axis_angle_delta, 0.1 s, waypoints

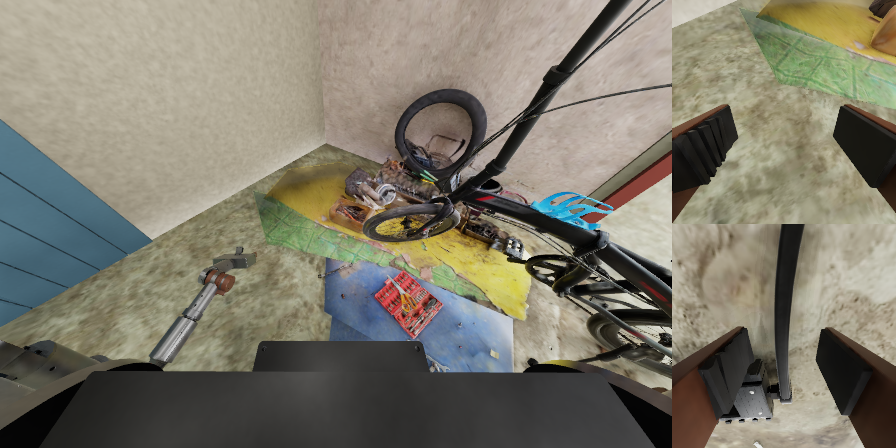R 142 -831 41, 0 -1 -100, 39 -92 0, 46. L 651 455 220, 73 0 -68, 1 -100 1, 72. Base. Camera 154 0 1004, 66 2 -75, 0 -100 -2

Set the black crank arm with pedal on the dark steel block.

right position: 0.0 0.1 -1.9; rotation: -0.01 -1.00 -0.03 0.2; gripper: 4.0
left position: 0.0 0.0 0.0; rotation: -0.83 -0.40 -0.40 0.1
base: 0.0 0.0 0.0
